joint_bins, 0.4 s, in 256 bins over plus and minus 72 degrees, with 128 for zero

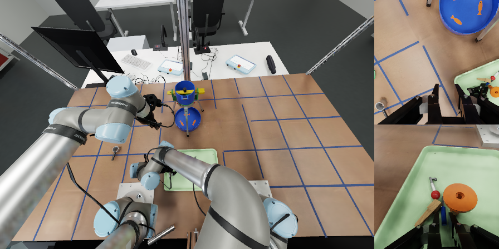R joints 151 -51 90 -88 -119 152, 234 64 18, 13 -73 -67, -98 -17 0, 18. L joints -97 -83 -107 -80 90 17, 418 190 272, 0 1 -100, -42 -91 -1, 29. Camera 182 -19 813, 41 4 -91, -2 -100 -5

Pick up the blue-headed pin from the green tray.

128 128 128 129 128 129 0 128 128 128 128 128 128 85
